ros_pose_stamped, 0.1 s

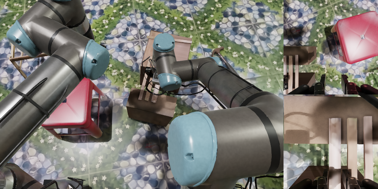R 545 -85 262, 0 0 -100, 22 98 0, 32. L 503 178 523, 0 1 -100, 22 98 1, 34. Camera 124 -25 1156, 36 2 -93, 3 -100 -1
right_pose: {position: {x: 0.5451, y: -0.0855, z: 0.2624}, orientation: {x: 0.111, y: 0.994, z: 0.000, w: 0.001}}
right_gripper: {position: 0.0316}
left_pose: {position: {x: 0.5032, y: 0.1780, z: 0.5226}, orientation: {x: 0.109, y: 0.994, z: 0.004, w: 0.000}}
left_gripper: {position: 0.0338}

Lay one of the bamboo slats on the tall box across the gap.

right_pose: {position: {x: 0.5446, y: -0.0856, z: 0.2678}, orientation: {x: 0.111, y: 0.994, z: -0.001, w: 0.000}}
